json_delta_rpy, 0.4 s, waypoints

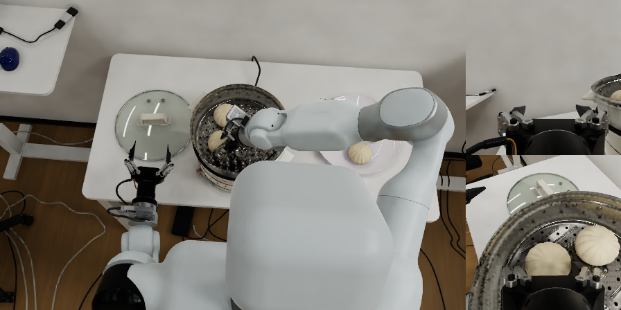R 477 102 158, 23 44 -86, 89 -46 0, 77. L 427 294 229, 100 5 -5, 4 -98 -19, 90. Camera -49 31 1309, 39 2 -92, 7 -100 0

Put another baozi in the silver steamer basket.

{"right": {"position": {"x": 1.0, "y": -1.1, "z": -0.2}, "rotation": {"roll": 0.0, "pitch": 0.0, "yaw": -0.5}, "grip": 1.00}}
